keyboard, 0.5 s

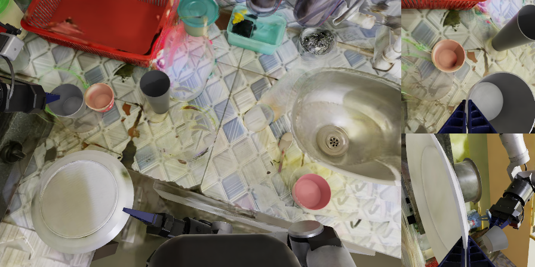R -161 784 41, -87 -42 25, 43 -90 -4, 4. L -299 624 277, 38 83 41, 90 -25 -35, 4. Camera 859, 3 95 30, 100 -3 0

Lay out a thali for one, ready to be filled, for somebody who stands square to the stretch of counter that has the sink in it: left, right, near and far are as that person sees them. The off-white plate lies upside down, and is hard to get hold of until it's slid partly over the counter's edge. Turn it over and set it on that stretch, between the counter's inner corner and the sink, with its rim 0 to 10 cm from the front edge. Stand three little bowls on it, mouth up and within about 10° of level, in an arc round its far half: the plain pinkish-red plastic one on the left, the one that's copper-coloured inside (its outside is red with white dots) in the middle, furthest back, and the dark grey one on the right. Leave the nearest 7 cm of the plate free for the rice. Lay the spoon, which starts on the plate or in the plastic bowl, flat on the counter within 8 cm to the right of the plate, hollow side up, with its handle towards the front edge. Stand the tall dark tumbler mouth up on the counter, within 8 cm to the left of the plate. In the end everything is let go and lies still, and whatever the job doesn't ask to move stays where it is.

R> d95 r17 w33 k26 q4 j20 x4 L> x4
